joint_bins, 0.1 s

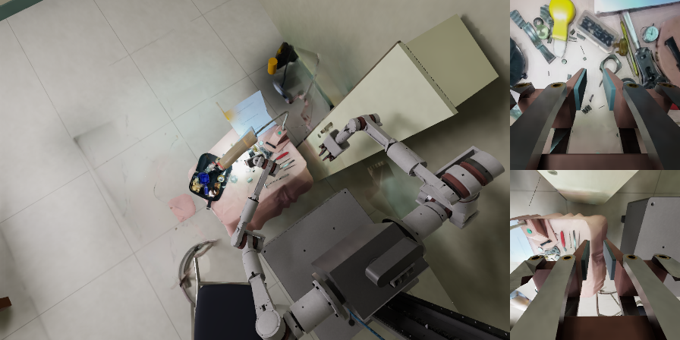R joints 60 113 80 100 37 56 70, 409 -194 283, 1 9 -100, -100 0 -1, 19. L joints -131 -100 146 -74 -15 91 -48, 638 41 41, 32 -7 -94, -16 -99 2, 22. Camera 305 258 1436, 19 -14 -97, -57 -82 0

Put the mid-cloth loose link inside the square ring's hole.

128 128 128 128 128 128 128 65 132 134 124 121 130 125 142 68
